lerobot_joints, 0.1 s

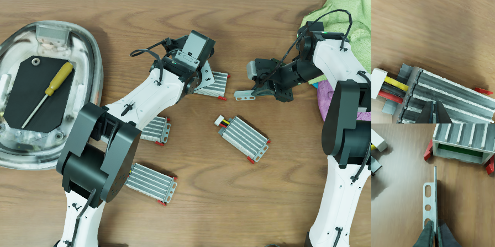R joints -2 136 101 -61 -40 -99, 429 -163 22, -5 65 -76, 100 6 -1, 3. L joints -31 125 90 -26 -3 -47, 461 -9 47, 46 -20 -86, 23 -91 34, 3. Camera 30 27 906, 33 -1 -94, 0 -100 1
{"right_j1.pos": -2.1, "right_j2.pos": 136.2, "right_j3.pos": 101.1, "right_j4.pos": -61.3, "right_j5.pos": -39.8, "right_j6.pos": -98.6, "right_grip.pos": 3, "left_j1.pos": -31.4, "left_j2.pos": 125.1, "left_j3.pos": 90.1, "left_j4.pos": -25.6, "left_j5.pos": -2.6, "left_j6.pos": -47.0, "left_grip.pos": 3}

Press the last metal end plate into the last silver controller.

{"right_j1.pos": -3.1, "right_j2.pos": 136.3, "right_j3.pos": 101.8, "right_j4.pos": -61.7, "right_j5.pos": -38.4, "right_j6.pos": -98.5, "right_grip.pos": 0, "left_j1.pos": -31.2, "left_j2.pos": 126.4, "left_j3.pos": 90.6, "left_j4.pos": -26.3, "left_j5.pos": -2.2, "left_j6.pos": -47.0, "left_grip.pos": 4}
